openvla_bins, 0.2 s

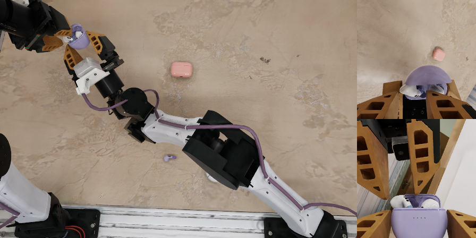R -218 -172 679, -53 -83 -20, 84 -48 -24, 49. L -250 -176 656, 45 7 89, 76 -55 -34, 21. Camera 802, 1 -31 -95

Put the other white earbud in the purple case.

128 128 128 128 128 128 115 128 128 128 128 128 129 76
